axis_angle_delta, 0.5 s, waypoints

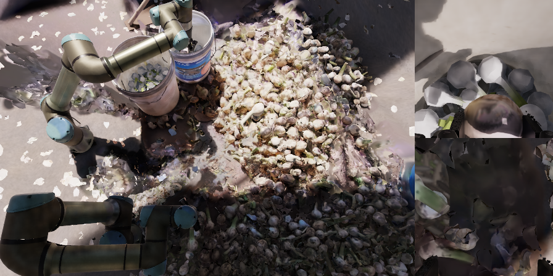R 360 -377 203, 0 0 -100, 0 100 0, 87. L 763 386 199, -14 -10 -99, -53 85 -1, 54. Camera 448 -375 1352, 14 23 -96, 86 -52 0

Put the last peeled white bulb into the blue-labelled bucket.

right rotation: 0.00 0.21 -0.98 0.1; gripper: 8.7
left position: -1.6 -0.8 -4.7; rotation: -0.40 0.92 -0.02 5.8; gripper: 2.0
